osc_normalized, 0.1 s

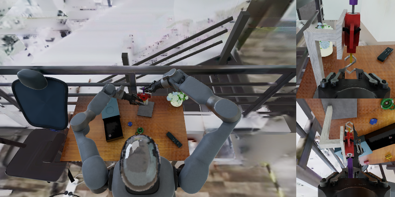R 591 2 334, 19 71 -68, -96 27 2, 12. L 589 14 156, -12 -86 -50, -99 13 2, 27. Camera -94 -32 1268, 55 1 -84, -1 -100 -1

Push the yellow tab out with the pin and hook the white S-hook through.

[-0.001, 0.001, 0.003, 0.000, 0.000, 0.000, 1.00, -0.001, 0.001, -0.003, 0.004, 0.003, 0.000, 1.00]
